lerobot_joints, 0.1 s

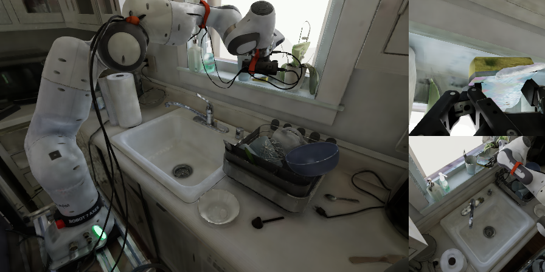R joints 0 29 -15 -74 40 130 -56, 825 -89 319, 57 27 -77, -45 89 -2, 53. Camera 2 -584 589, 57 61 -55, 72 -69 -1
{"j1.pos": -0.3, "j2.pos": 29.2, "j3.pos": -14.9, "j4.pos": -74.0, "j5.pos": 39.6, "j6.pos": 129.5, "j7.pos": -56.0, "grip.pos": 59}

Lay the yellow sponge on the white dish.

{"j1.pos": -0.3, "j2.pos": 25.6, "j3.pos": -15.4, "j4.pos": -78.1, "j5.pos": 38.9, "j6.pos": 127.7, "j7.pos": -56.5, "grip.pos": 14}
